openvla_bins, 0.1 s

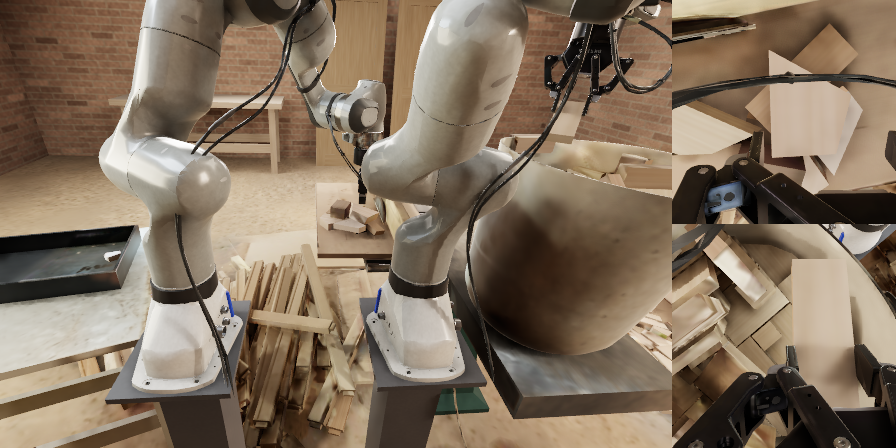R 452 -222 648, -20 95 24, -81 -30 50, 46. L 85 -81 1063, -3 89 46, -13 45 -88, 87. Camera 599, 4 -88 -46

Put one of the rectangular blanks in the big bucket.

128 128 128 128 128 128 17 130 129 129 128 126 127 254
